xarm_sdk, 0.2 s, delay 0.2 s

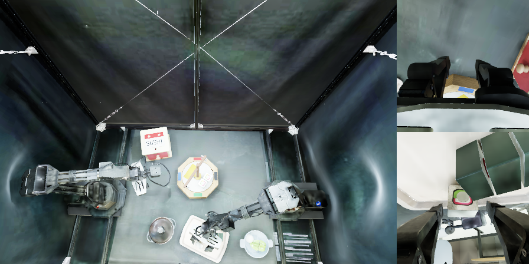R -220 -27 34, -36 20 -91, -46 -89 -1, 58. L 53 243 157, 6 -18 -98, 95 31 0, 35. Camera -206 -10 1247, 44 0 -90, 2 -100 1
right.set_servo_cartesian([-220.4, -26.6, 34.0, -179.6, 24.2, -27.4])
right.set_gripper_position(769)
left.set_servo_cartesian([53.3, 243.5, 157.3, -179.8, 11.0, 108.0])
left.set_gripper_position(463)

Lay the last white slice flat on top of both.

right.set_servo_cartesian([-219.7, -30.6, 26.5, -180.0, 23.7, -27.2])
right.set_gripper_position(774)
left.set_servo_cartesian([52.9, 245.9, 149.4, -180.2, 9.1, 108.2])
left.set_gripper_position(458)
